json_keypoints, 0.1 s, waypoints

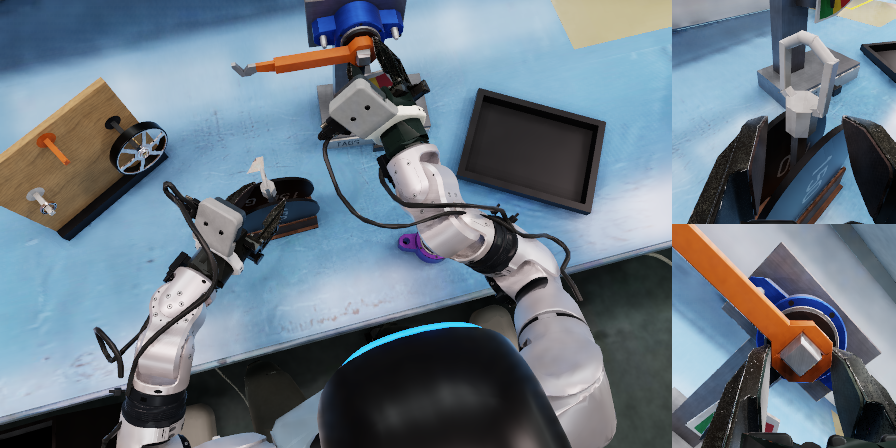R 406 -71 248, 99 13 -1, 10 -72 69, 33. L 299 85 143, 71 -66 -24, -68 -73 1, 42. Camera 80 40 720, 27 -6 -96, -23 -97 0
{"right": {"points": [286.8, -87.3, 248.9, 403.0, -52.4, 229.7, 408.4, -90.4, 266.0]}, "left": {"points": [213.8, 163.7, 172.1, 278.2, 62.0, 143.0, 320.0, 107.2, 142.6]}}

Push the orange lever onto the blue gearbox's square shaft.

{"right": {"points": [287.8, -87.5, 248.7, 405.6, -64.1, 240.7, 407.7, -78.5, 254.5]}, "left": {"points": [220.2, 158.9, 169.5, 284.5, 57.8, 138.0, 326.4, 103.4, 137.8]}}
